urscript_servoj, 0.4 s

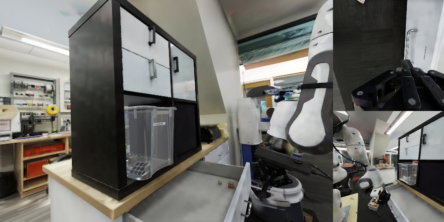R joints -31 1 16 -169 13 188 66, 384 -127 -11, 29 -10 -95, 95 -6 30, 2. Camera 376 518 284, 57 -82 4, -82 -57 -6
servoj([-0.5341, 0.0150, 0.2810, -2.9413, 0.2328, 3.2838, 1.1497])
rq_move(248)

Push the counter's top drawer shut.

servoj([-0.5558, 0.2336, 0.2637, -2.9078, 0.1954, 3.4949, 1.0998])
rq_move(249)
